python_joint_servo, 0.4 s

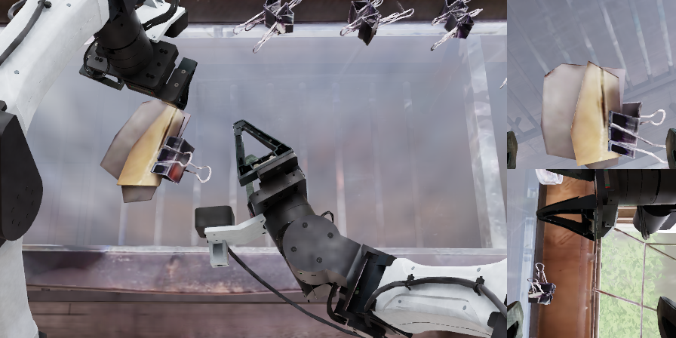R joints 65 97 32 58 36 -86, 268 28 165, 87 48 -11, 9 7 99, 91. L joints -18 124 107 -75 6 5, 384 169 94, -7 -8 -99, -38 -92 10, 97. Camera -1 -7 864, 33 4 -94, 1 -100 -4
right.servo_j([1.132, 1.699, 0.559, 1.004, 0.624, -1.505])
right.gripper.move(0.091)
left.servo_j([-0.309, 2.162, 1.864, -1.315, 0.097, 0.083])
left.gripper.move(0.097)

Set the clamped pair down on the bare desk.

right.gripper.move(0.092)
left.servo_j([-0.305, 2.137, 1.873, -1.330, 0.104, 0.088])
left.gripper.move(0.098)
